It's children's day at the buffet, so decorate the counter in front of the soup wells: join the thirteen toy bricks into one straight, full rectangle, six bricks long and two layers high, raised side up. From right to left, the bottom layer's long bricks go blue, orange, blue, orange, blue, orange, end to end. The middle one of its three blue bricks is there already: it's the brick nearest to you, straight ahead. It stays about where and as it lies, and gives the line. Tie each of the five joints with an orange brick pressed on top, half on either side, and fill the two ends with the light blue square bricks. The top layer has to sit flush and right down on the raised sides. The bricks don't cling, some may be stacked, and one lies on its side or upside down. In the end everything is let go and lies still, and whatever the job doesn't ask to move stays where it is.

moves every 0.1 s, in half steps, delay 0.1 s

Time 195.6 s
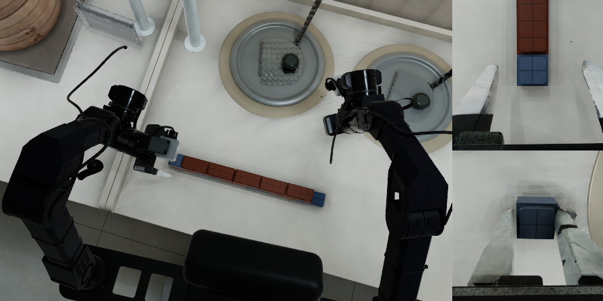C577 R567734321494597524595499530031 L469726297563576485475501403070

R475444368502420500490 L513484475498502502500
R472456365503418504490 L506500491
R468466368503418505490 L501500496
R469482382505430505490
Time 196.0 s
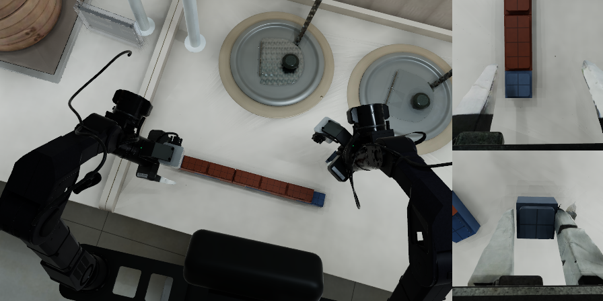C577 R562729296482598513563501577031 L472722293562577484474501403070

R466494397505438505490
R466508427503454505490
R467518450503470505490
R477518478503484504490
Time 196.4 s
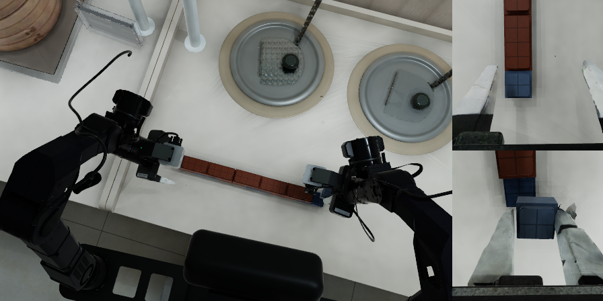C577 R557730279476597507530501595031 L472722293562577484474501403070

R484512491502494502490
R490506502
R494504499
R498502498
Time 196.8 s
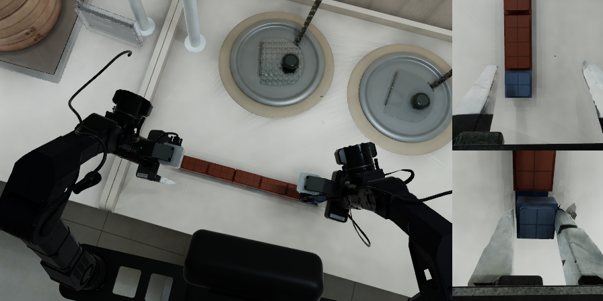C577 R555732277474596508526499597031 L472722293562577484474501403070

R498500498
hold
R495506497
R493510497498498500490
R493510497
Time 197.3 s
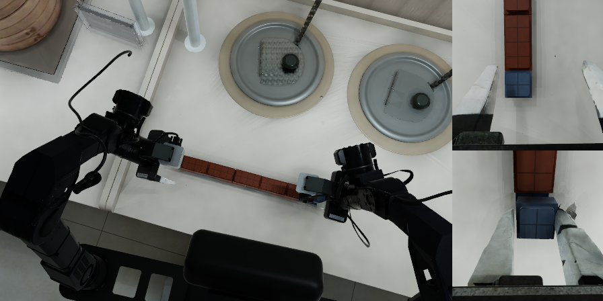C577 R554732277474596508526499597031 L472722293562577484474501403070

R494508499
R496506499
R498504500
hold
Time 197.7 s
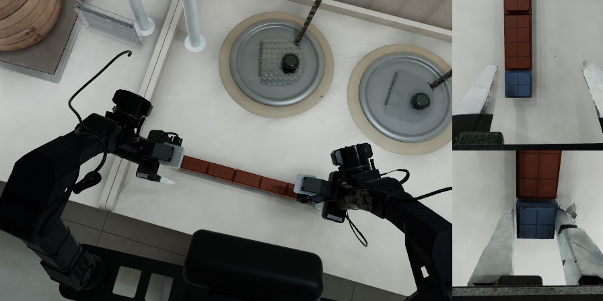C577 R553733277474596507525500597031 L472722293562577484474501403070

hold
R500502498
hold
R500504498
R500504498
R502506498
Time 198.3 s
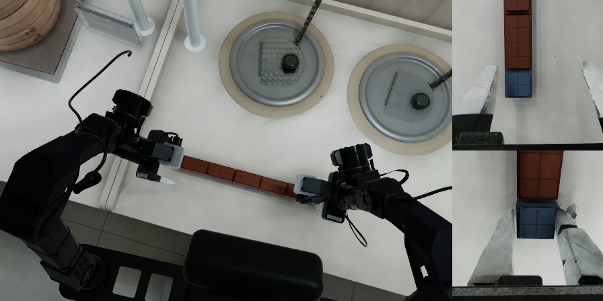C577 R553734277474596507525500597031 L472722293562577484474501403070

R502508500
R502508500
R502508500
R502504500
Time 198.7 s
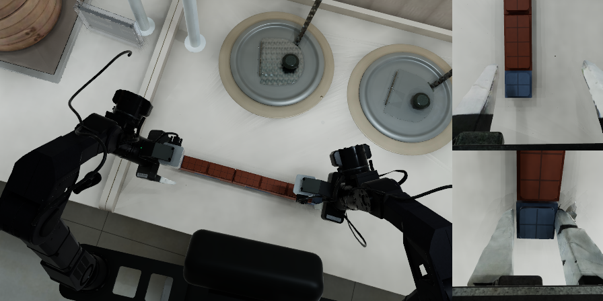C577 R553735277474596507525500597031 L472722293562577484474501403070

hold
hold
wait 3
R500502500498500500539
R500502500498500500539
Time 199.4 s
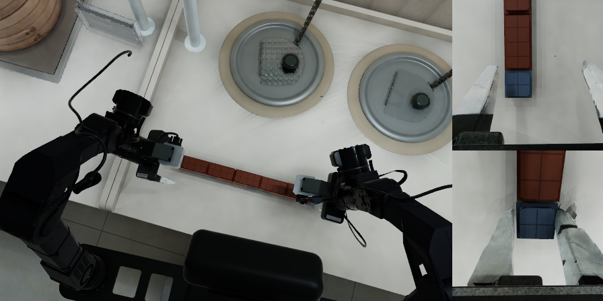C577 R553735277474596507525500597036 L472722293562577484474501403070

R500500500500500500529
R500498500502500500509
hold
hold
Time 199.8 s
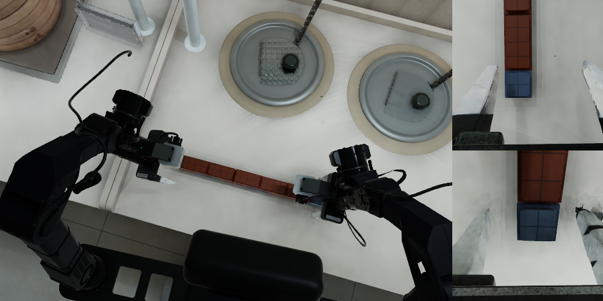C577 R553736277474596506525501597069 L472722293562577484474501403070

hold
R505474505502502502500
R512450510504504501500
R535434513506504501500
R555430511
R561450508502504500500
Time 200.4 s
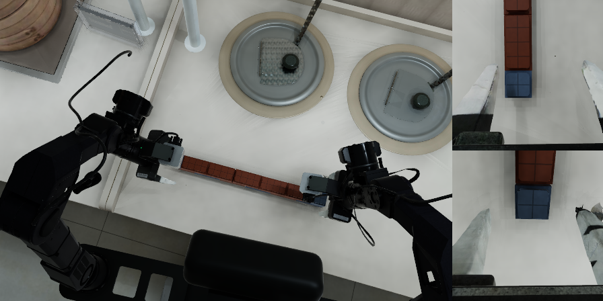C577 R557728277474596506524500597069 L472722293562577484474501403070

R557468507
R540484504498502500500
R525492501
R511496504
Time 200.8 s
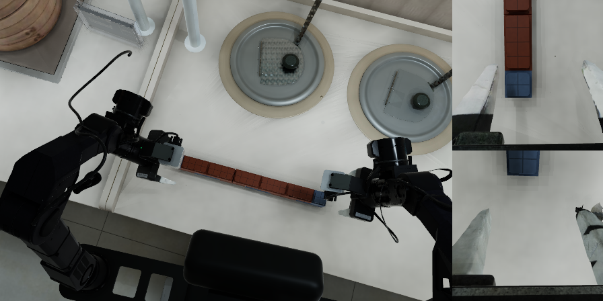C577 R565723277474596506524500597069 L472722293562577484474501403070

R504500501
hold
hold
hold
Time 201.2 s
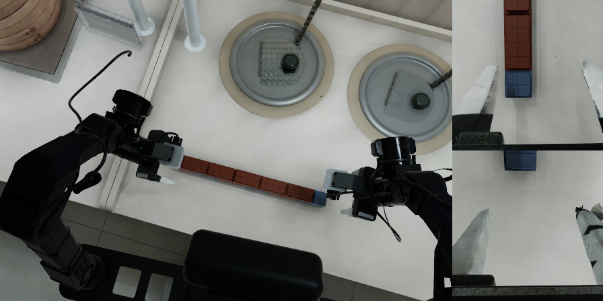C577 R566723278474596506525500597069 L472722293562577484474501403070

hold
hold
hold
hold
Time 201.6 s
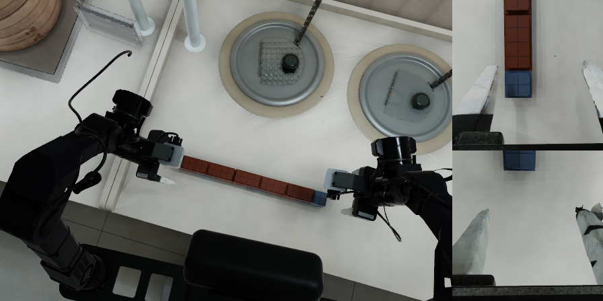C577 R566722278474596507525500597069 L472722293562577484474501403070

hold
hold
hold
hold
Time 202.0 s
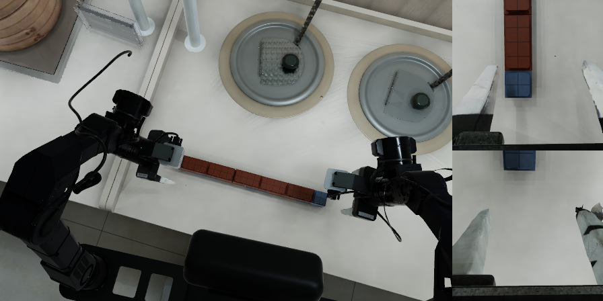C577 R566722278474596507525500597069 L472722293562577484474501403070

hold
hold
hold
hold
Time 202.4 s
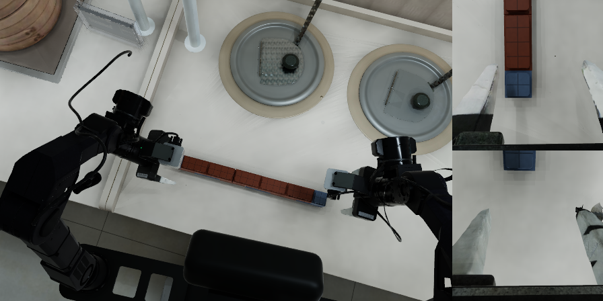C577 R566722278474596507525500597069 L472722293562577484474501403070

done
